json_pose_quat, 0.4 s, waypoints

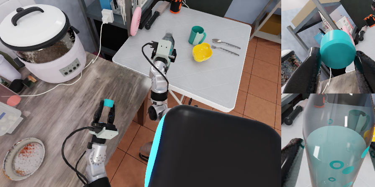R 131 -495 212, -6 -99 -16, -100 5 3, 67. L 279 -142 222, 9 -96 26, -74 -23 -63, 34. Camera 104 26 697, 14 -46 -88, -96 -28 0
{"right": {"position": [0.131, -0.495, 0.212], "rotation": [0.478, 0.529, -0.547, 0.438], "gripper": 0.067}, "left": {"position": [0.279, -0.142, 0.222], "rotation": [0.300, 0.280, -0.541, 0.734], "gripper": 0.034}}

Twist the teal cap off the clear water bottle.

{"right": {"position": [0.047, -0.620, 0.190], "rotation": [0.477, 0.527, -0.509, 0.485], "gripper": 0.026}, "left": {"position": [0.279, -0.143, 0.222], "rotation": [0.301, 0.279, -0.541, 0.734], "gripper": 0.000}}
